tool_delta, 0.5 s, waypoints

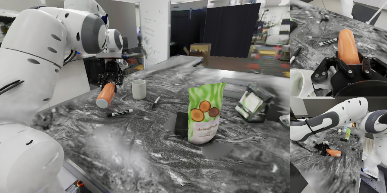R -207 306 712, -7 68 -73, -100 -1 9, 66. Camera 383, -2 44 90, 100 5 0

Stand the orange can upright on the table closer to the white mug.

R529501486499443504461
